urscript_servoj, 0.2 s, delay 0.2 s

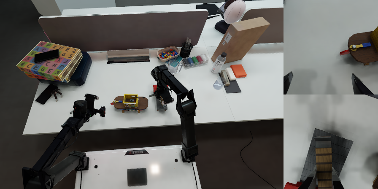R joints 18 123 106 -84 1 -178, 350 -194 79, -22 -8 -97, -28 96 -1, 21. L joints -15 59 36 -16 2 3, 306 214 141, 72 -23 -65, -31 -95 -1, 87. Camera -124 -36 981, 50 -3 -87, -7 -100 -1
servoj([0.3203, 2.1433, 1.8458, -1.4737, 0.0216, -3.1003]) # right
rq_move(193) # right
servoj([-0.2681, 1.0218, 0.6278, -0.2852, 0.0286, 0.0562]) # left
rq_move(4) # left

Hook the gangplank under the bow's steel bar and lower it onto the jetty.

servoj([0.3213, 2.1446, 1.8505, -1.4951, 0.0178, -3.0890]) # right
rq_move(226) # right
rq_move(1) # left
